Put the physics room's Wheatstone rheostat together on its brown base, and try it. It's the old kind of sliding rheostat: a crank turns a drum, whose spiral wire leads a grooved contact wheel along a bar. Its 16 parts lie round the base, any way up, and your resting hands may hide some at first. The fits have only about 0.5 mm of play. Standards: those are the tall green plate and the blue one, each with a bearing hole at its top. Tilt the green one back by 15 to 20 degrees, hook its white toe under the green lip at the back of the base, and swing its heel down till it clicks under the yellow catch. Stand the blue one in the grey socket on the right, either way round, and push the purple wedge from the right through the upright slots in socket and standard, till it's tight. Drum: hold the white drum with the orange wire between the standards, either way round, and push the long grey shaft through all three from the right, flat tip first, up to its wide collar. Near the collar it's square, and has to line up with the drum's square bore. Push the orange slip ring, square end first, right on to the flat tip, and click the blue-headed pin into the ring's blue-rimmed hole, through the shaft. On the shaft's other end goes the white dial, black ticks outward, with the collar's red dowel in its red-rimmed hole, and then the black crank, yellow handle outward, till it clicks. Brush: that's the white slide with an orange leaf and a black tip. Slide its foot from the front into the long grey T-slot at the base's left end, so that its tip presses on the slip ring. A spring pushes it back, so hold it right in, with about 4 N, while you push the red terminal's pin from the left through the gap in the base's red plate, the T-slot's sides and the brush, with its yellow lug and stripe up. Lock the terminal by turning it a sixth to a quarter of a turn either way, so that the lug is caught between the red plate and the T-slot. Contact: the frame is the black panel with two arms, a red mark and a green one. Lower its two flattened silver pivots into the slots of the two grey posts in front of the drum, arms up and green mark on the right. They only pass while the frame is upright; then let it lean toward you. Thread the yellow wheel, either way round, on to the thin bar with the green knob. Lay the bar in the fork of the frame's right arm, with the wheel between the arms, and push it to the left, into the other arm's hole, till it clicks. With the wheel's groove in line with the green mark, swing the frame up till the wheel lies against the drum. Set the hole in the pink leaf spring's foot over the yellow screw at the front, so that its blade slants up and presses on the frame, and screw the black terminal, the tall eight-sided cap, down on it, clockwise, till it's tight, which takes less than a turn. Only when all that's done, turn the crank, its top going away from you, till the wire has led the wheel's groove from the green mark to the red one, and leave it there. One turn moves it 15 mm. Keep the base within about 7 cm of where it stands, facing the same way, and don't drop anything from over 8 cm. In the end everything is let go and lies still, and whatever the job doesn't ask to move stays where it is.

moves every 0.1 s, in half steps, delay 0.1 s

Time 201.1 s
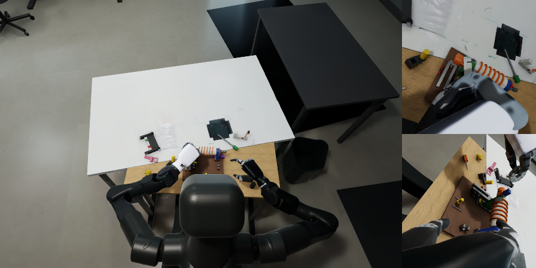C558 R540774367419556516475443578065e628762299 L490771389509583554587467536010e409769330

R444470516506492503500e464524546 L537502458511512500495
R437470514507490501500e459524552 L541500454516514501495e522542482
R427464513507488504500 L551504444516518501495e525546482
R448468511506492503500 L537506458510512498495
R456478511504494501500 L530504465508510497495
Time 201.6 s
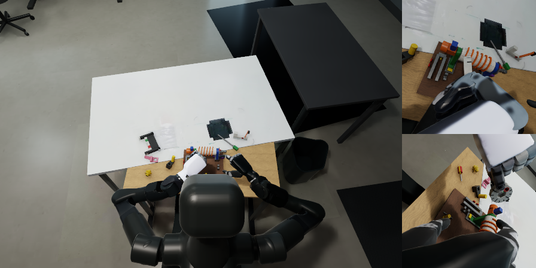C558 R526768369417555511469439573066e620768309 L499769379514576563591464522010e413775328

R461488509 L530502468508510500495
R462492508501498501500e421596491 L530502468508510500495
R463494501496498507500e430576492 L526502472508508500495
R472500498496498507500 L516502480506506500495
R477504501 L515502481504506501495
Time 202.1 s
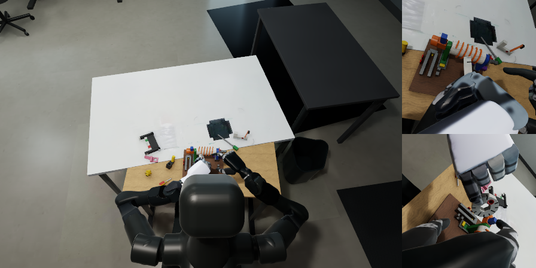C558 R517767370417556508465438571066e607780311 L504769373519571568592463514010e415779326

R483504503 L514500486506506500495
R486508503e467530494 L515500484506506500495
R484506502e462534491 L514502486
R483506500 L514500486503504500495
R486506500 L511500488
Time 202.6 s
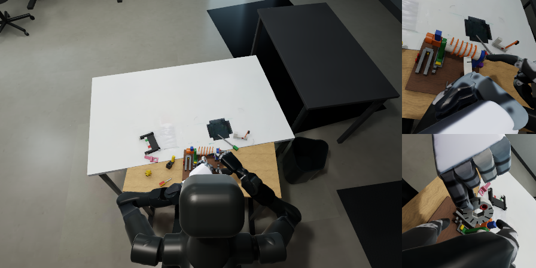C558 R514768371417556510466437570066e602785311 L507769370521569570592462509010e416780326

R493502502e476520494 L507502493
Re481516493 L503502494
L503500497
hold
hold
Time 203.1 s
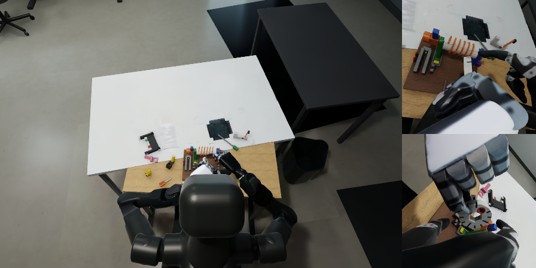C558 R513768371417555509466437570066e598788310 L508769369522568570592462508010e417781326

hold
hold
R494502503
R489506503497498500500
R485506505
R483506503e457528493
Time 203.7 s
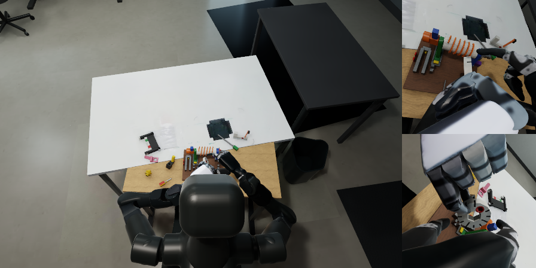C558 R513769372417555509467438571066e597789310 L508769369522568570592462508011e417781326

R482504502499498501500e447534489
R479502502497498506500
R486504500
R490504502e466520492
R487506502500498500500e457522490
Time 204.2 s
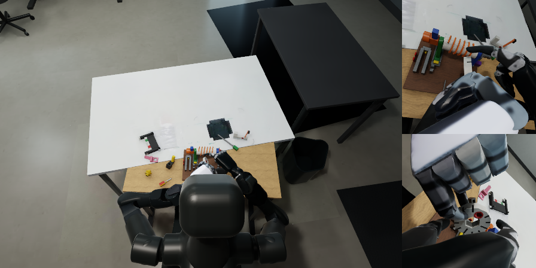C558 R509770372417555507465439571066e590793309 L508769369522568570592462508011e417781326

R486504500
R492502500497498503460
R497500500500500500460
R501500501500500500460e491504497
R500500500500500500460
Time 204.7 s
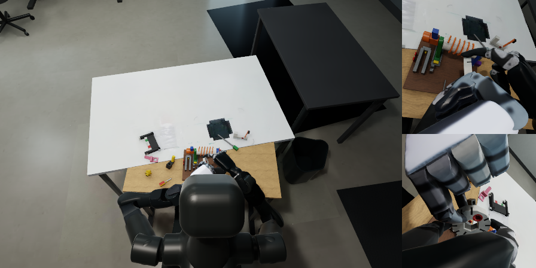C558 R507771372416554506465439571051e585796308 L508769369522568570592462508011e417781326

R500500500500500500460
R500500500500500500460
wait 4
L500500500503500500525
L500500500503500500525
L499502499500500500515
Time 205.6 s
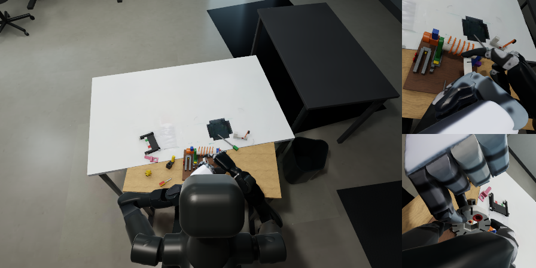C558 R507770372416554506465439571051e584796308 L508769369522568571592462508017e417781326

L500502497500502500505
hold
hold
hold
L498492490
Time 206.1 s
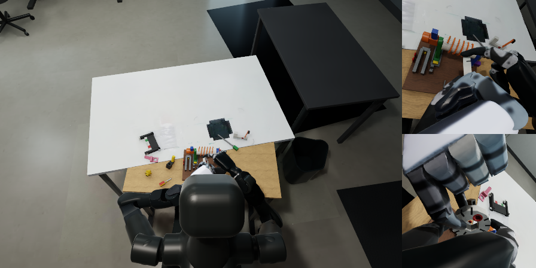C558 R507771372416554506465439571051e584796308 L508769369522567571592462507024e417781326

L495482482
L494476475
L492474476
L495482487
L497490497
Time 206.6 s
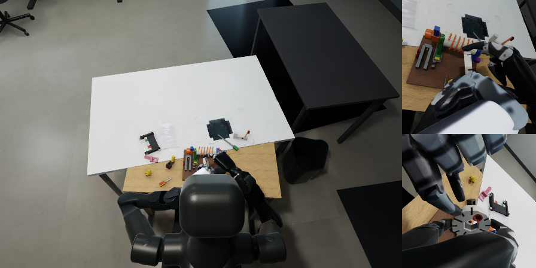C558 R507771372416554506465439571051e584796308 L507766364523568570592462507024e417781326

L499496501
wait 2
R524500518494504506490 L489490497496496496500
R548500537488510513490 L476482494493492490500
R553502543488512513490e496506490 L474480492493494490500
R555510541488512513490e493510487 L469488504488492489500
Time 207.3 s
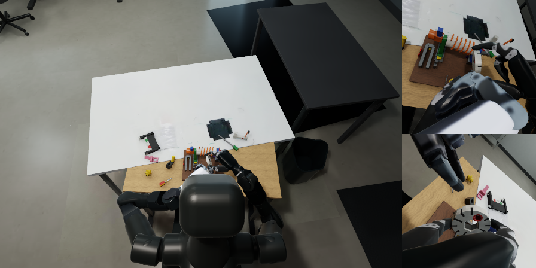C558 R512770377414550506471441575051e585796307 L505763363523569569591459510024e416780326

R553518540485510516490 L462496516484486488500
R555528544483510517490 L457498522484484488500
R540520533490508510490 L472502515488490492500
R542524532490508510490 L469502515487490493500
R545528534490508513490 L465502516481486493500
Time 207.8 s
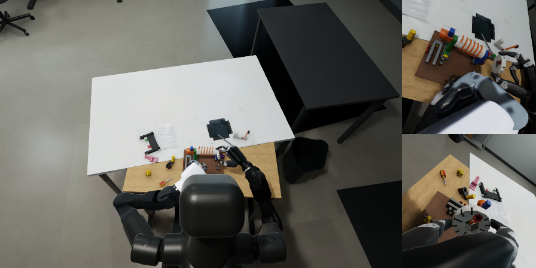C558 R524775385409541508482446582051e585797305 L498762366524574562586454522024e413779325

R558538544486512514490e497504494 L457498522480484492500e494504492
R540530530489508509490 L472494515487490493500e501510490
R536528529489508512490 L469496515488488492500
R539532532489506514490 L464506512483488492500
R548544540486508514490 L455502515481486491500
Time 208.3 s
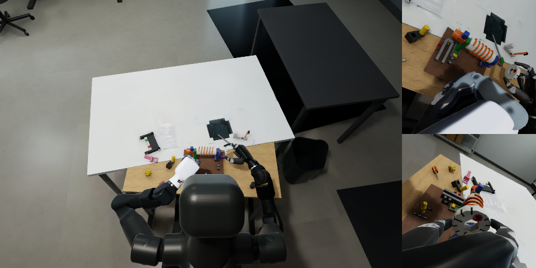C558 R534782393406533511493452588051e585797304 L490761370523581554580453537024e412779323

R535528530492508509490 L466498512487488493500e500508492
R525534523493506507490 L455500512483484492500e498512484
R520544522495504509490 L442506511474482484500
R509550520494506506490 L429512507471480481500
R490540513497504503490 L418516505473478479500
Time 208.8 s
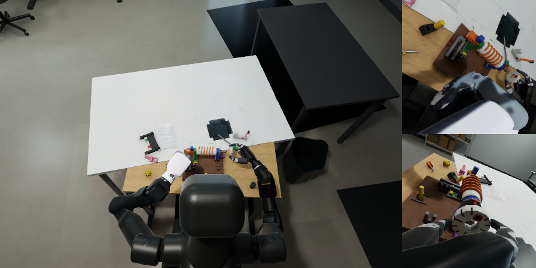C558 R543795400405527514502460592051e585797305 L478761372527588540569453555024e408780320

R482518505 L439516503481484488500e485520461
R489506503 L438518499481484488500e489528454
R494498503 L436522492477484481500
R496496502 L446522493481486485500
R496496502 L438518490483486486500
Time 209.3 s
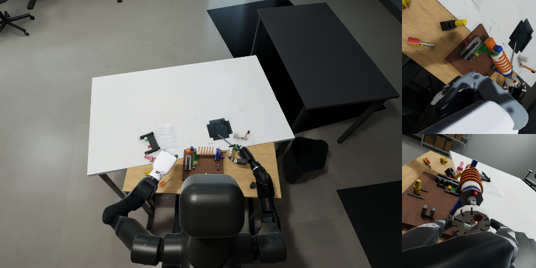C558 R542797400405526515503460592051e583798305 L466764372534589529557456569024e403781312

R496496502 L432516482480486481500e476512444
R497498503e511494503 L435512487484484485500e488518452
R497498503e514494502 L437516482483484483500
L436516472478486479500
R504498501 L437512479483486483500
